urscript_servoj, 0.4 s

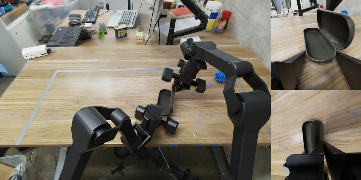R joints 7 121 103 -62 -10 23, 439 -165 82, 14 20 -97, -25 -94 -23, 0. L joints -49 125 47 58 -18 -6, 365 -90 12, 81 -47 -34, -50 -86 0, 61. Camera -75 25 632, 69 0 -73, -1 -100 -2
servoj([0.1241, 2.1073, 1.7926, -1.0874, -0.1794, 0.4018]) # right
rq_move(255) # right
servoj([-0.8568, 2.1847, 0.8116, 1.0125, -0.3093, -0.1101]) # left
rq_move(73) # left

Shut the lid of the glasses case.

servoj([0.1751, 2.1467, 1.8399, -1.0871, -0.1703, 0.4519]) # right
rq_move(193) # left
